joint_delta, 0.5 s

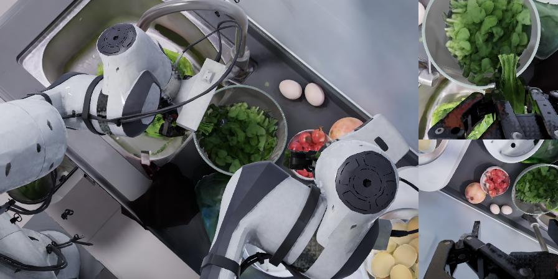R joints 12 -25 0 -132 5 123 -26, 476 -101 593, 25 13 -96, -56 83 -3, 88. L joints -6 -12 5 -154 -33 145 -84, 426 163 354, 11 -34 -93, -95 -31 0, 26. Camera 183 -95 1585, 19 16 -97, 66 -75 0

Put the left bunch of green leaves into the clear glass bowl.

L465581460585485517440501
